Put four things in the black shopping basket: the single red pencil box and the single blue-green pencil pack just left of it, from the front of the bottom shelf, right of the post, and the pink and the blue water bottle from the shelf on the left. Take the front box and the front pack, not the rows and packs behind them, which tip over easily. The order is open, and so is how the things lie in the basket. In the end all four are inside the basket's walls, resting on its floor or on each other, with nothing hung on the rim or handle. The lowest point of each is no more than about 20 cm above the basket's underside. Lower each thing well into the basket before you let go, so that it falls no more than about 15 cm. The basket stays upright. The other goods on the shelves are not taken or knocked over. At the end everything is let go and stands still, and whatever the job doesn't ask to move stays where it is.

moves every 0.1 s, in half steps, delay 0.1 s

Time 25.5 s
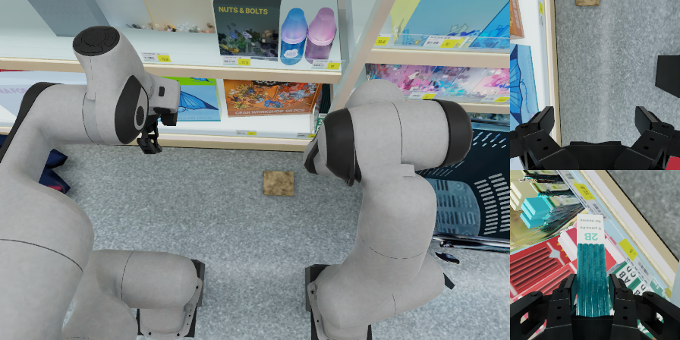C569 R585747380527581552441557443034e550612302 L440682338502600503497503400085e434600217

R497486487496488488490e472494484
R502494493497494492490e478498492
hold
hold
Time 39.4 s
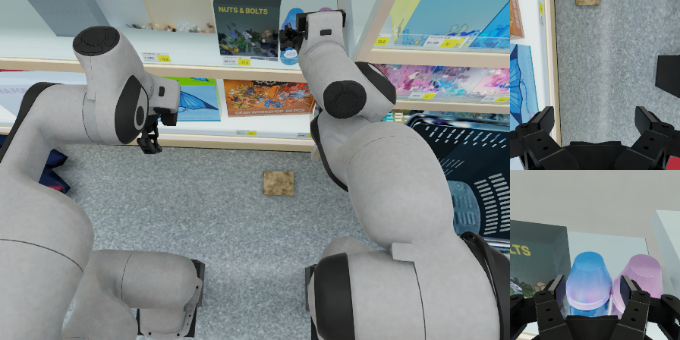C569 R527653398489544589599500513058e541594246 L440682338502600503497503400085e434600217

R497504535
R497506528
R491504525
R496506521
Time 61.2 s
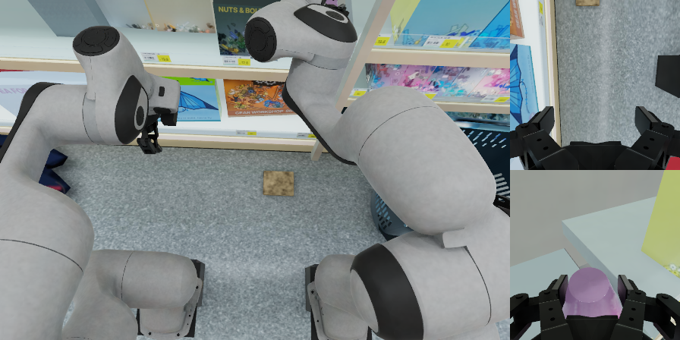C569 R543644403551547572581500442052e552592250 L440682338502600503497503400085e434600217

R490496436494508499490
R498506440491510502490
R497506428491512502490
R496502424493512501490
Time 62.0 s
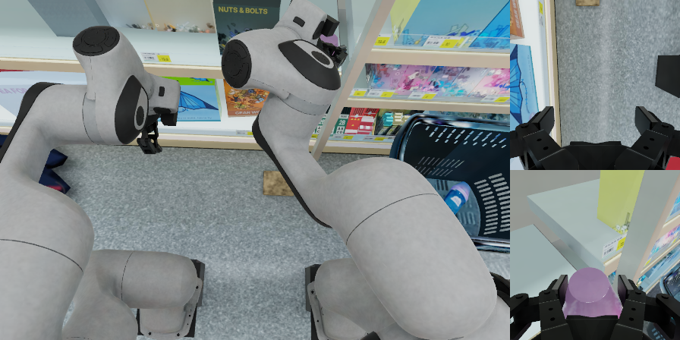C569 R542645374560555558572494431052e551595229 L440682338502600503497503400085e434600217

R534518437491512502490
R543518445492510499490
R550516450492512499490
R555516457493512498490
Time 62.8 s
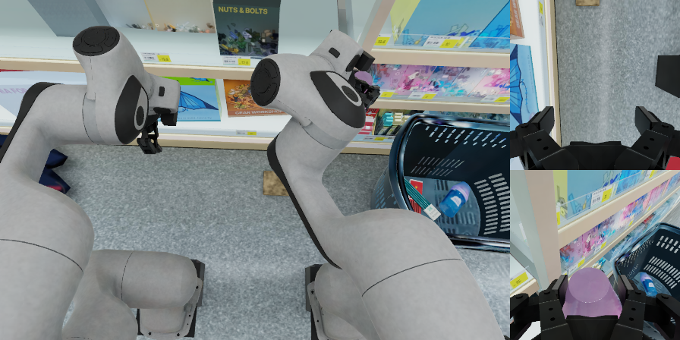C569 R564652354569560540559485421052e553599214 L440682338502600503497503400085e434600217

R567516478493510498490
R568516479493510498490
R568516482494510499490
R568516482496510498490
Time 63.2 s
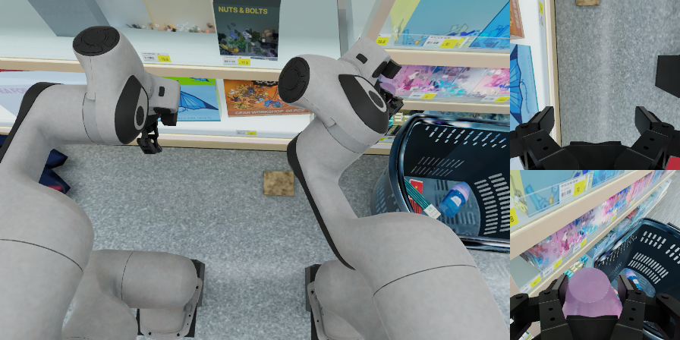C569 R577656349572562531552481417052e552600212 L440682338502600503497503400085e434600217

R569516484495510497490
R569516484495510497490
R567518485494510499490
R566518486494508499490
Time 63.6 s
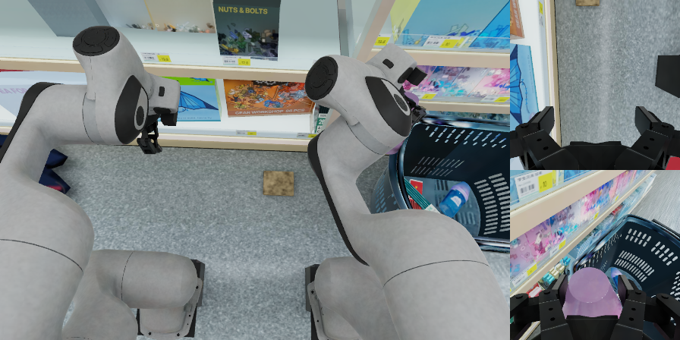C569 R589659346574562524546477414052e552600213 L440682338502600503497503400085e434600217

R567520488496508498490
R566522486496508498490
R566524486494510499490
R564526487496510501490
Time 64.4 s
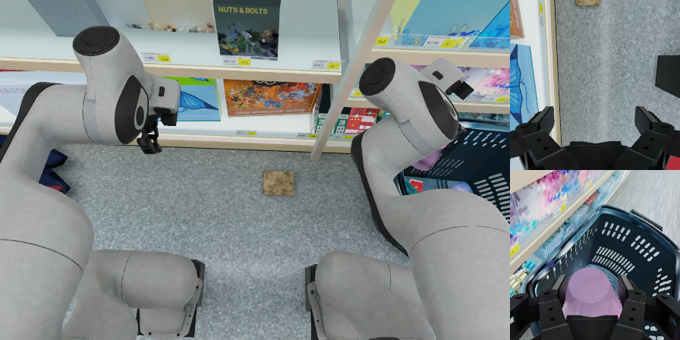C569 R617671339575565508534471411052e551597221 L440682338502600503497503400085e434600217

R554546488497510502490
R549548491498508504490
R547552491500508503490
R543556489500510503490
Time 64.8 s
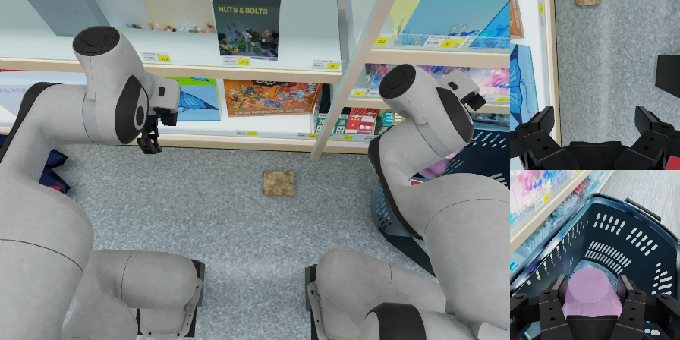C569 R626680336574568502530470409052e553595227 L440682338502600503497503400085e434600217

R540558489499510506490
R538560490501508507490
R539556492499508506490
R537560491499508506490
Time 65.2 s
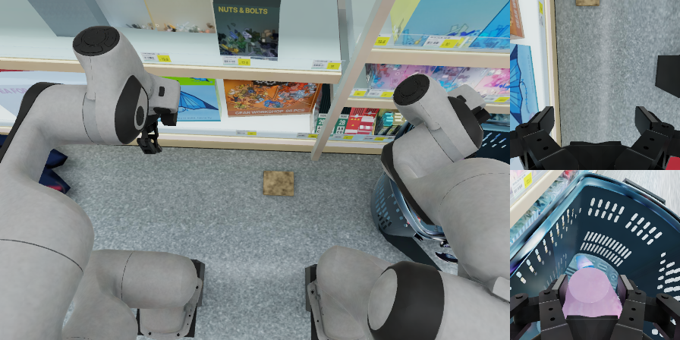C569 R634692334570571497525471408052e557593236 L440682338502600503497503400085e434600217

R532562492499510506490
R534560491501510507490
R534560491501508507490
R532562492501508507490
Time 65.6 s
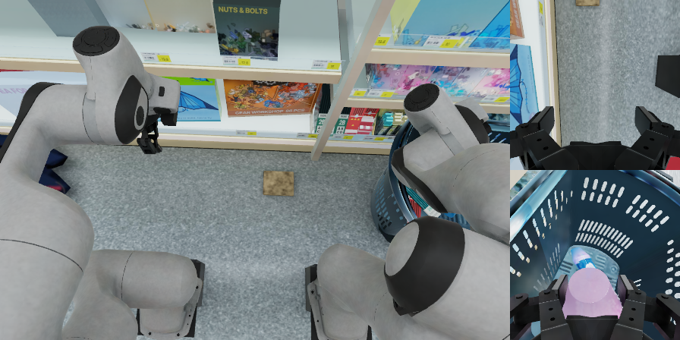C569 R641707331565576491519472406052e563592248 L440682338502600503497503400085e434600217

R531564491502508506490
R529564492501508507490
R532562492501508507490
R531564491501508507490
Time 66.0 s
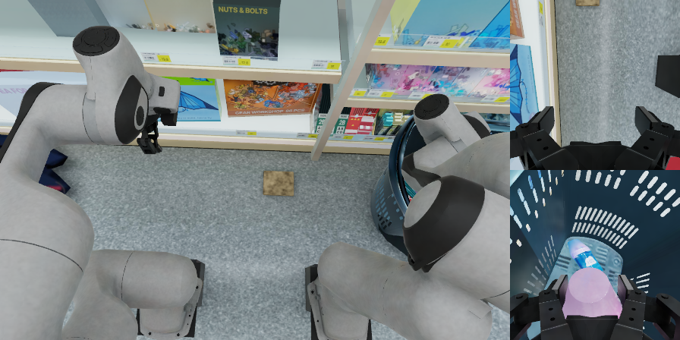C569 R646718329561579488515473405052e569593258 L440682338502600503497503400085e434600217

R529566495502508506490
R529566492502508506490
R531564494502508506490
R529564495502508509490
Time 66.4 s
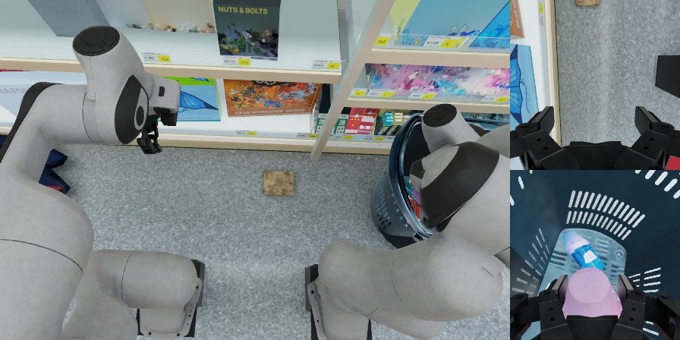C569 R652732327555582485510475404052e578596269 L440682338502600503497503400085e434600217

R528562496502508509490
R525556496502508506490
R516540498502504503490
R513532497502502503490
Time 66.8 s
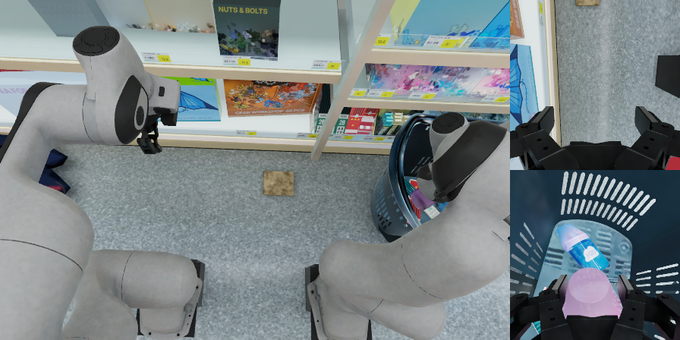C569 R657745325550585483506476403052e586602278 L440682338502600503497503400085e434600217

R512526496502504503490
R512530496
R510526500500502503490
R506518501
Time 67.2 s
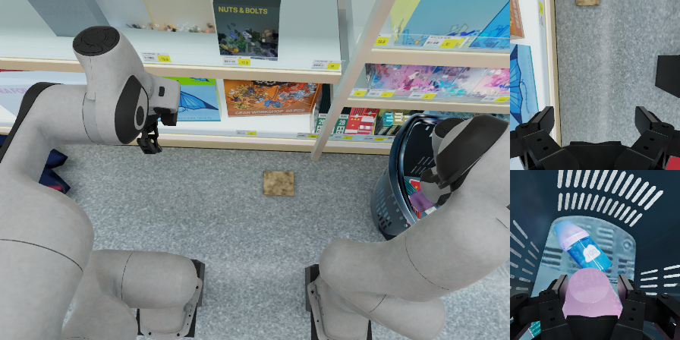C569 R659750325548586482505477403052e589604281 L440682338502600503497503400085e434600217

R506514498501502502490
R506514498
R507516499501502502490
R507514499
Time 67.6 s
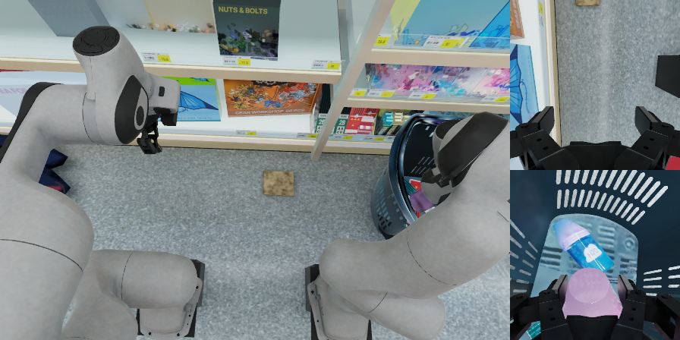C569 R660752325547587482504478403052e591606283 L440682338502600503497503400085e434600217

R502512499501502502524
R500508500501502502524
R500504500500500500524
R500504500500500500518
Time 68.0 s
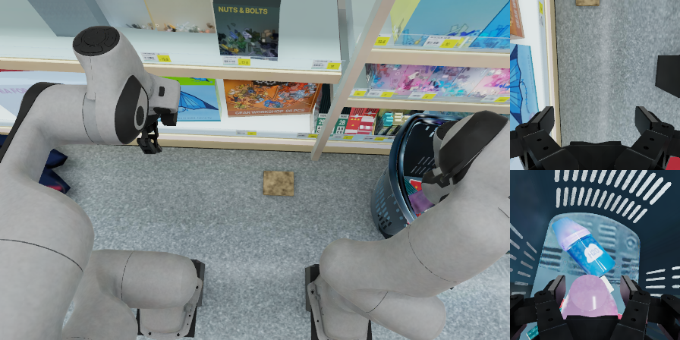C569 R661754325546587482503478402066e592607284 L440682338502600503497503400085e434600217

R499502498500500500510
hold
hold
hold
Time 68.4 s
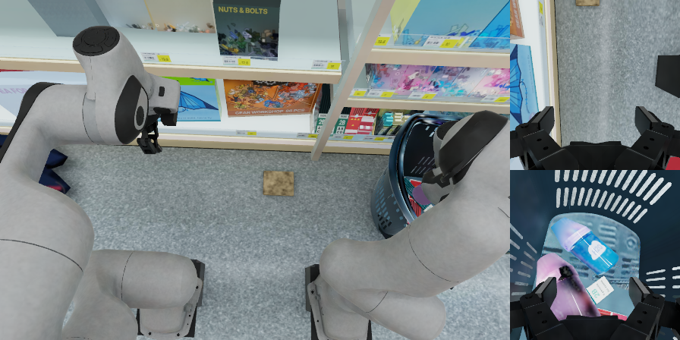C569 R661754325546587482503478402076e592607285 L440682338502600503497503400085e434600217

hold
hold
R497480500
R493460501500500497500
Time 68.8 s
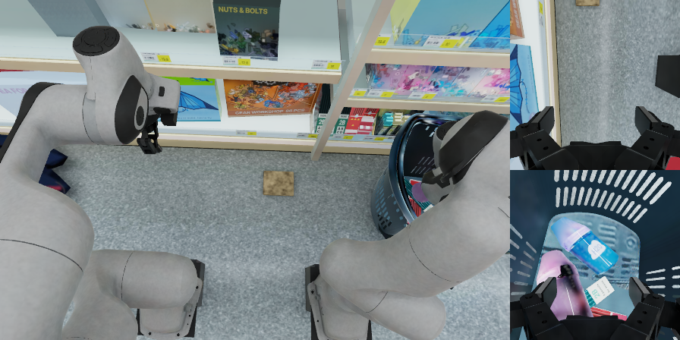C569 R661754325546587482503478402076e590605282 L440682338502600503497503400085e434600217

R486422498501502494500
R479402496499502493500
R475388497499502493500
R475388497499502493500
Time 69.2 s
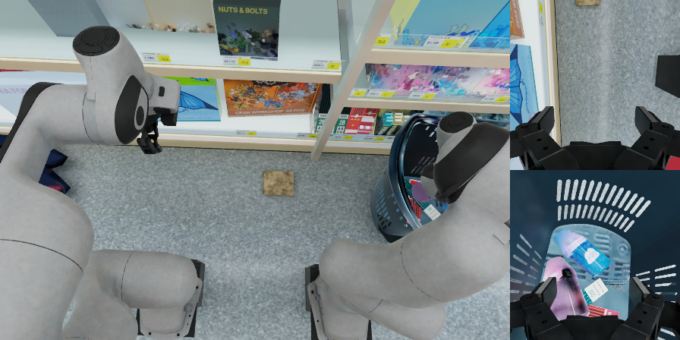C569 R658735325551584483501479402076e582598272 L440682338502600503497503400085e434600217

R473390496501502494500
R473390496501502494500
R473390496501500494500
R472390494501500494500
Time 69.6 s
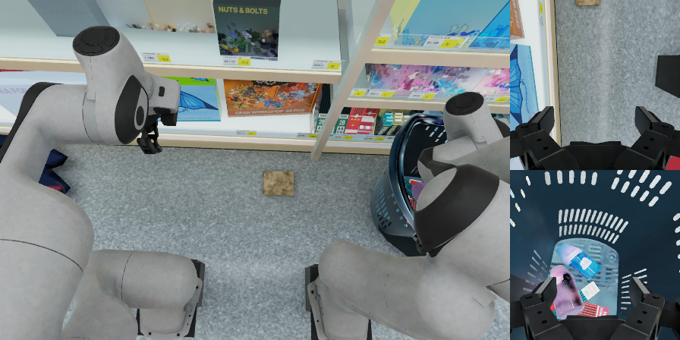C569 R654711325555582483499480402076e569593254 L440682338502600503497503400085e434600217

R472396494501500494500
R474398493502500496500
R478422495502500496500
R483442495
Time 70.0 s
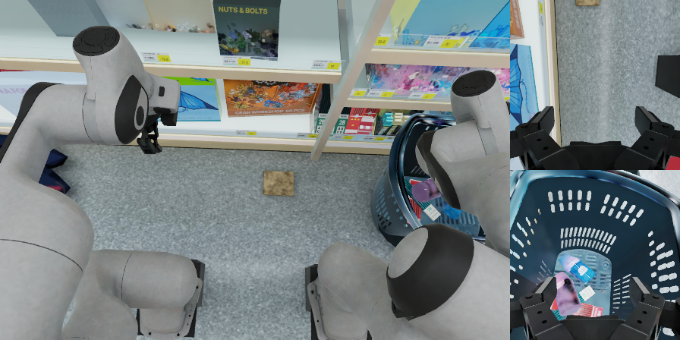C569 R649690324559579485499483402076e560592241 L440682338502600503497503400085e434600217

R490476497
R493494501
R496502498
R497502500
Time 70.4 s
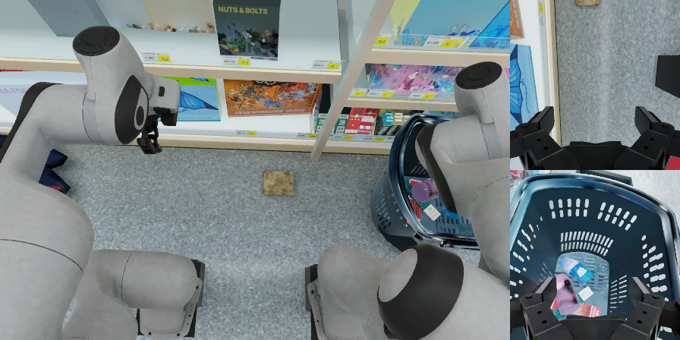C569 R648687324559579485498482402076e558592237 L440682338502600503497503400085e434600217

hold
hold
hold
hold
hold
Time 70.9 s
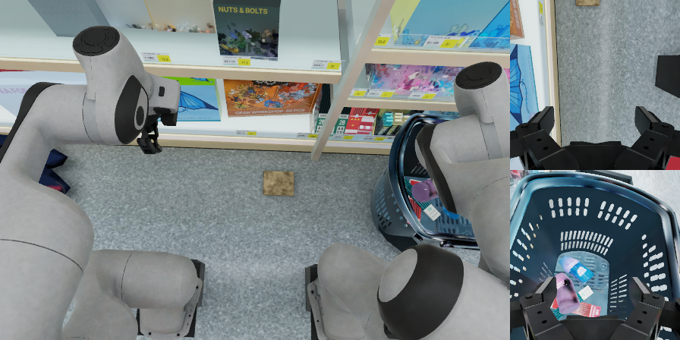C569 R648687324559579485499482402076e558592237 L440682338502600503497503400085e434600217

hold
hold
hold
hold
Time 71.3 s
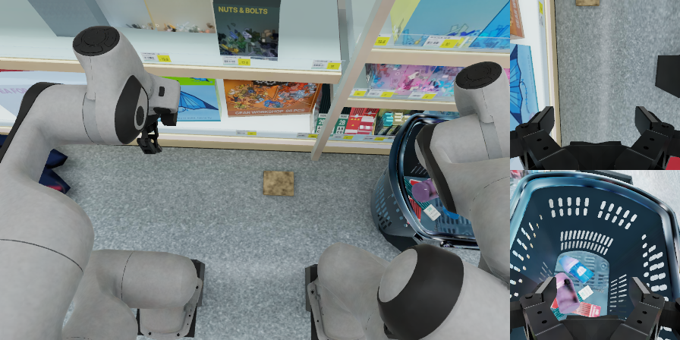C569 R648687324559579485499482402076e558592237 L440682338502600503497503400085e434600217

hold
hold
hold
hold
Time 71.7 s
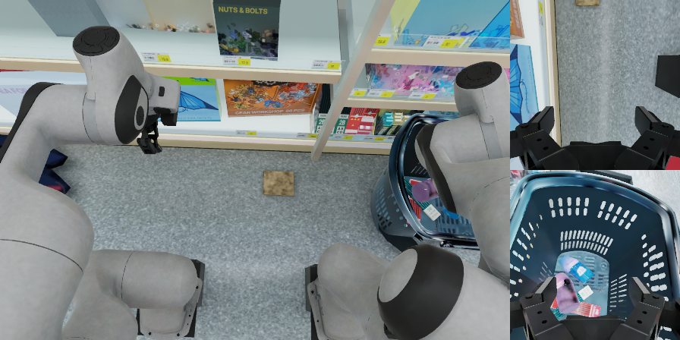C569 R648687324559579485499482402076e558592237 L440682338502600503497503400085e434600217

hold
hold
hold
hold
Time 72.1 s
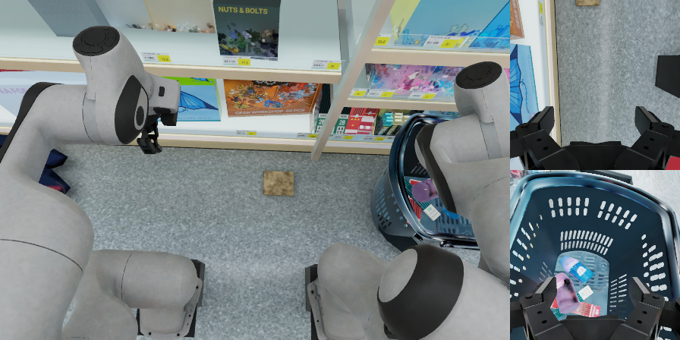C569 R648687324559579485499482402076e558592237 L440682338502600503497503400085e434600217

done
